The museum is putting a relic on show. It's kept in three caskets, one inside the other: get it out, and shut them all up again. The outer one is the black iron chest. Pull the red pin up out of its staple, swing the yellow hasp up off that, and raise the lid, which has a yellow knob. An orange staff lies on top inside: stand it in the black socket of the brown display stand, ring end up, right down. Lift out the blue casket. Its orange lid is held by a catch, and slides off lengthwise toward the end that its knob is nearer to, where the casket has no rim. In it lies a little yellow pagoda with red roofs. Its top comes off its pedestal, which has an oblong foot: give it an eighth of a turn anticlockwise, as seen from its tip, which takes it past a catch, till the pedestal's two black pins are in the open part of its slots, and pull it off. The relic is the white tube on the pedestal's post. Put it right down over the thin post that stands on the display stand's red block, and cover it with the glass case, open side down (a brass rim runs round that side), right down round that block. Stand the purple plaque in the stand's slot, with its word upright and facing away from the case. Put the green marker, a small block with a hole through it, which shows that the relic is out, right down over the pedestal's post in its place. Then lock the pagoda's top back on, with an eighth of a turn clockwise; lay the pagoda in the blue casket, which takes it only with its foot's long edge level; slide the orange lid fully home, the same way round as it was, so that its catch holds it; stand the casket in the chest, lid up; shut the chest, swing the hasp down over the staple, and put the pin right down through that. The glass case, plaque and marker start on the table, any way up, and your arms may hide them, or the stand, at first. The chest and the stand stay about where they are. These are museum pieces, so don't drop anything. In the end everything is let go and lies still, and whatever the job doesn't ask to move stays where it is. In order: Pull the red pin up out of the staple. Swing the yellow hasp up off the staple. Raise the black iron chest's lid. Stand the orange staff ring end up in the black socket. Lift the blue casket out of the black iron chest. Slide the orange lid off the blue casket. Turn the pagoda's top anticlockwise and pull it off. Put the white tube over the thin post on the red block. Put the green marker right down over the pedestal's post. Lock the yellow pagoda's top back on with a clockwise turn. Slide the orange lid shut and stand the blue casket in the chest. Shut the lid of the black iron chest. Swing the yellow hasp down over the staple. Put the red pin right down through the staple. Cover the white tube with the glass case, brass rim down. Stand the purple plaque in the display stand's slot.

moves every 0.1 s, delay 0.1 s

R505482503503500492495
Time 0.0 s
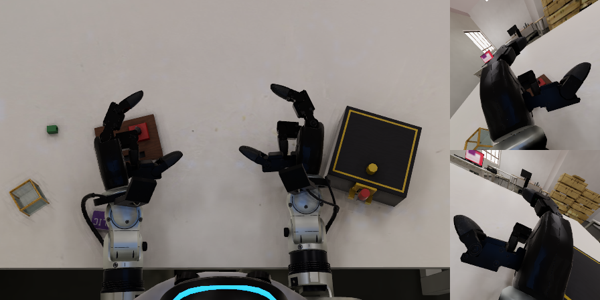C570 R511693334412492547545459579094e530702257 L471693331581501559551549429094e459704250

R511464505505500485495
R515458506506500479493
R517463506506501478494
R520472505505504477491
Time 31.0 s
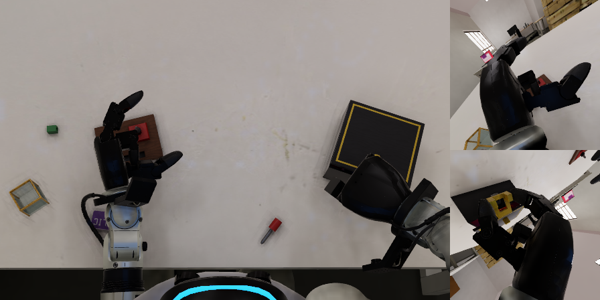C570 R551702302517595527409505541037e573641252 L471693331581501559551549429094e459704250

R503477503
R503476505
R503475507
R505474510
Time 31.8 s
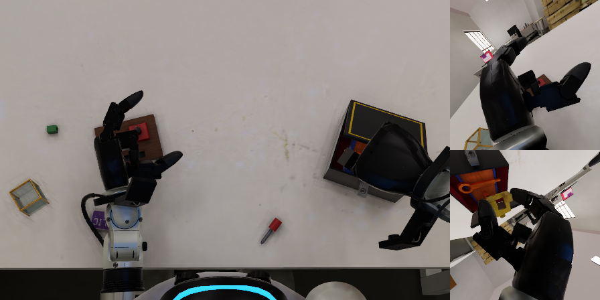C570 R554685309519594529409506541037e572639250 L471693331581501559551549429094e459704250

R511471524512501497500
R511472525517501494500
R512470528520501492500
R513472530520501492500
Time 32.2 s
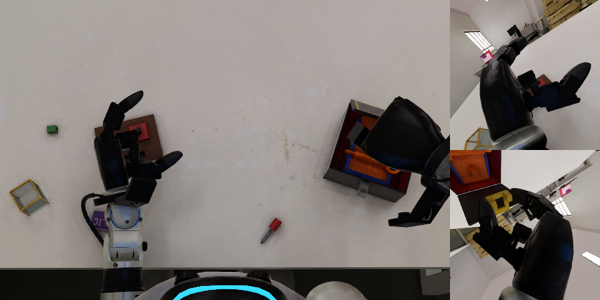C570 R557678317524589539409506541037e573641253 L471693331581501559551549429094e459704250

R514473532520501493500
R515476532519501494500
R515478532517502495500
R511485521511502497500
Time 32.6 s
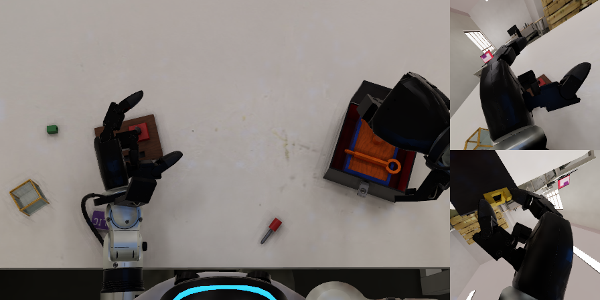C570 R560672327530577556409505542037e573642256 L471693331581501559551549429094e459704250

R511488518509502497500
R510490518508502497500
R511490519509502497500
R508492513507502499500
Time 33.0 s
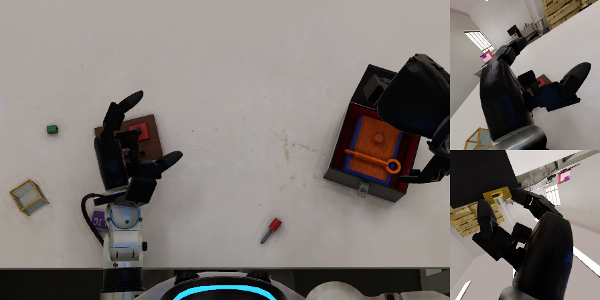C570 R563669333533570563410505542037e573644260 L471693331581501559551549429094e459704250

R507493511506502499500
R507494510505502499500
R508494511505501499500
R507494510505501499500
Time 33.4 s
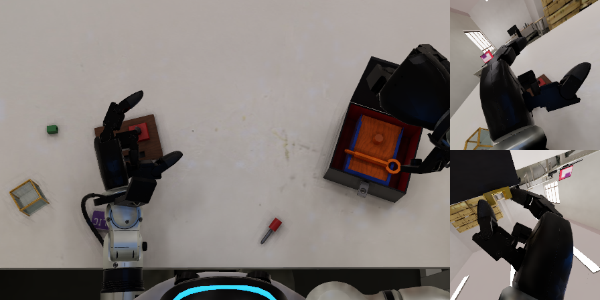C570 R564669337534566567410504543037e573645263 L471693331581501559551549429094e459704250

R507495509505501499500
R506495509504502498500
R506495508504502499500
R505495505503502499500
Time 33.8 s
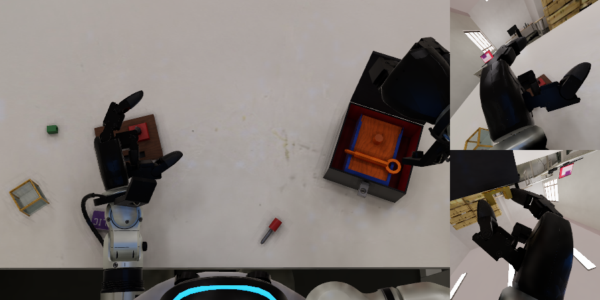C570 R565669340535563569410504543037e573646264 L471693331581501559551549429094e459704250

R504495502
R503496501
R503496501
R503495501
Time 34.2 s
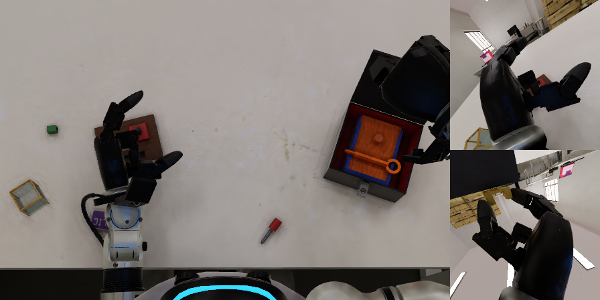C570 R566668341536562570410504543037e573646265 L471693331581501559551549429094e459704250

R503496501
R503496501
R503496501
R503496501
R502497501
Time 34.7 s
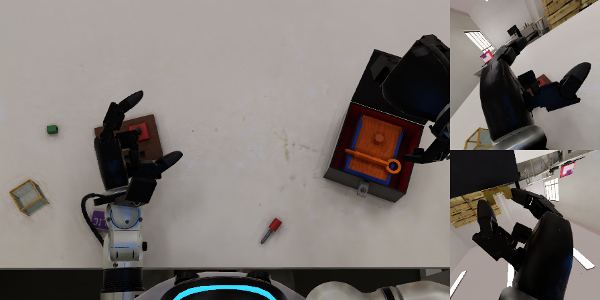C570 R566668341536562570410504544037e573646265 L471693331581501559551549429094e459704250

R500498500
hold
hold
R499499500500499500530
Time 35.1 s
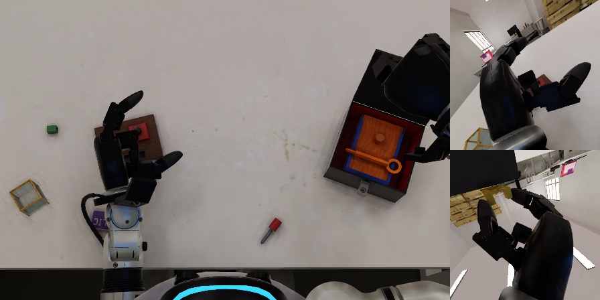C570 R566668341537561570410503544037e573646265 L471693331581501559551549429094e459704250

R499500500500499501530
R500500500500499500520
R499503499499499500514
R499503499499500500510
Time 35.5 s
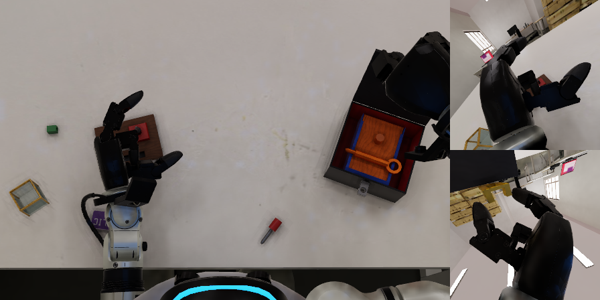C570 R567667341537561571410502544051e573646265 L471693331581501559551549429094e459704250

R499503499499500500508
R499503499499500500506
R500502500499500501506
R500502500499500501505
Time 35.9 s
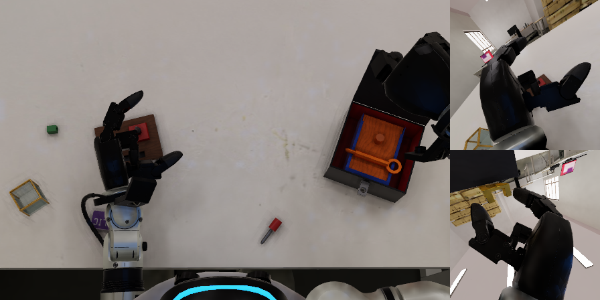C570 R566667341537561571410503544055e573646265 L471693331581501559551549429094e459704250

R500502500499500501505
R499501500500500500505
R499501500500500500505
R499500500500500500505
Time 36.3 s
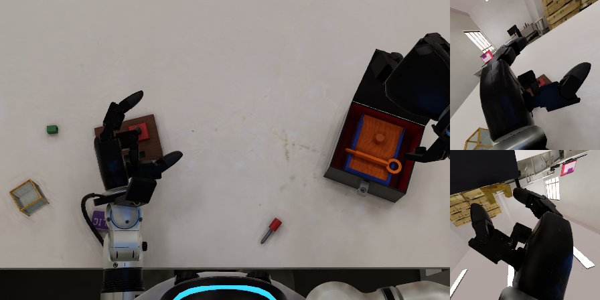C570 R567667341537561570410503544055e573646265 L471693331581501559551549429094e458704250

R500499500500500500505
hold
R495491490 L501500500495506500494
R489482480 L502499500491512500494
R488485476499505505500 L503497500488516499490
